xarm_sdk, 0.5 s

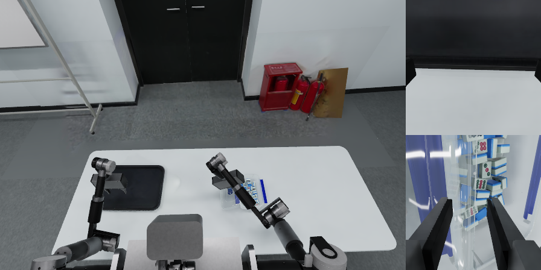R 476 -254 98, -2 -56 -83, -2 -83 56, 23. L 456 425 139, -3 1 -100, -2 -100 -1, 82. Camera -62 -64 1258, 63 0 -78, -2 -100 -2
right.set_servo_cartesian([475.9, -253.8, 97.8, 146.2, 0.1, -1.6])
right.set_gripper_position(239)
left.set_servo_cartesian([456.1, 424.6, 138.5, -179.5, 1.7, -1.0])
left.set_gripper_position(850)

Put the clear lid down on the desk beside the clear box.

right.set_servo_cartesian([475.4, -256.5, 93.5, 146.3, 0.3, -1.5])
right.set_gripper_position(238)
left.set_servo_cartesian([456.0, 424.5, 138.7, -179.5, 1.7, -1.0])
